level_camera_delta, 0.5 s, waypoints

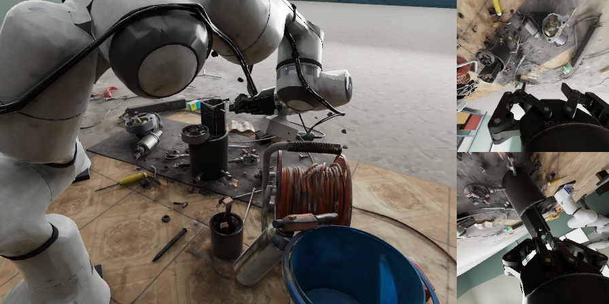R 21 374 841, -71 41 57, -70 -51 -51, 22. L -287 250 1101, 42 89 18, -43 3 90, 88. Camera 639, 0 53 85, 100 0 0

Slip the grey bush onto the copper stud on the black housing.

R488516501499501499478
